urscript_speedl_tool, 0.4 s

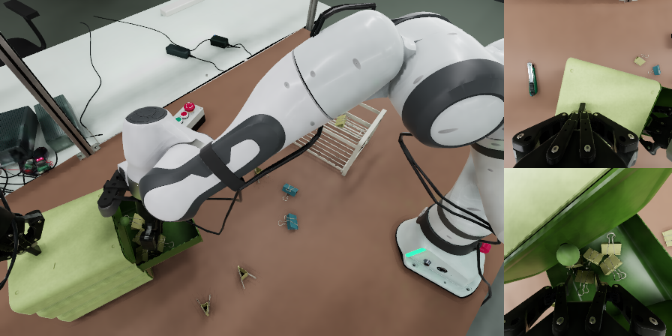R -240 668 239, -18 94 -29, -1 29 96, 52. L -437 546 173, 1 100 0, 72 -1 69, 0. Camera 780, 0 83 56, 100 0 0

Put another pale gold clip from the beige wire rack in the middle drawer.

speedl(in_tool([-0.027, 0.014, -0.121, -0.01, -0.02, 0.03]), a=5) # right
rq_move(151) # right
speedl(in_tool([0.000, 0.000, 0.002, 0.00, 0.00, 0.00]), a=5) # left
rq_move(255) # left
